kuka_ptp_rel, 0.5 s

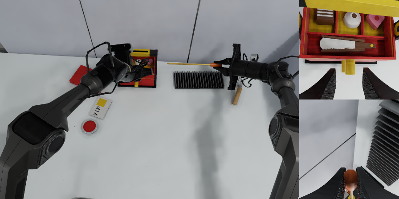R joints -12 141 -113 66 54 22, 594 -266 95, 54 65 -54, -70 0 -71, 14. L joints -30 131 -110 10 42 -37, 519 46 113, 51 -16 -85, 1 -98 19, 31. Camera 11 -37 827, 50 2 -87, 5 -100 0

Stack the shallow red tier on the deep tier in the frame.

R: GRIP(0.0)
L: PTP_REL {A1 -0.03, A2 -0.06, A3 0.12, A4 0.01, A5 -0.04, A6 -0.02}
L: GRIP(32.0)
